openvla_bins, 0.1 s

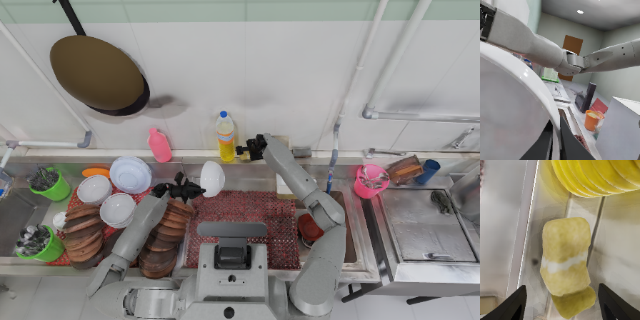R 61 -37 1431, -25 25 94, -20 -96 21, 63. L -163 135 1199, 97 -7 -25, -14 66 -73, 6. Camera 1651, -2 -57 -82

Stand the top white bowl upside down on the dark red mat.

128 127 125 128 128 128 183 128 128 128 129 127 128 0
